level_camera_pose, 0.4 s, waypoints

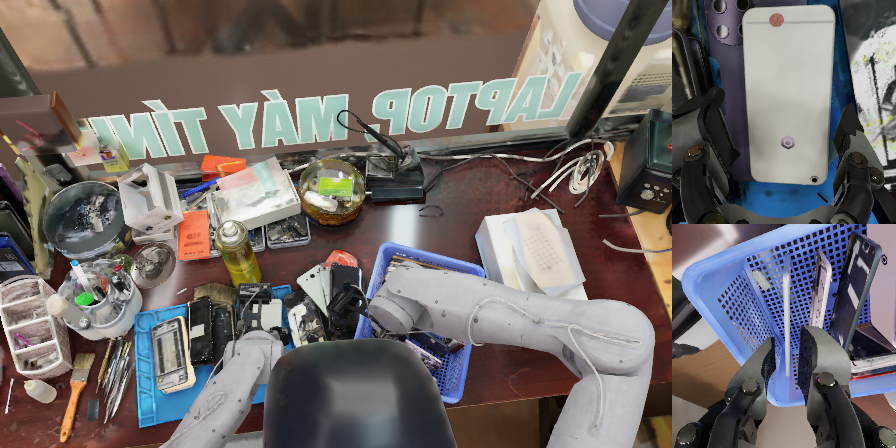R 107 1188 353, -3 100 1, 56 1 83, 17. L -151 1306 404, -4 86 50, 100 4 1, 78. Camera 1332, 0 89 46, 100 0 0
R527797338497600501556501583017 L462827351496586550600504501078

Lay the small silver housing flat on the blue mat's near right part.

R527792338497600501556500583017 L463827351496586550600504501075
